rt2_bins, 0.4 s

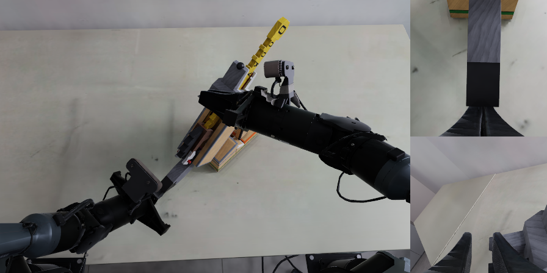R 284 -26 292, 48 86 -19, 56 -46 -69, 18. L 185 85 54, 46 -48 -75, -72 -69 0, 0. Camera 4 0 717, 44 -3 -90, -2 -100 2

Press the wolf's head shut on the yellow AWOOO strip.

0 128 129 128 128 128 128 211 131 126 162 113 114 128 255
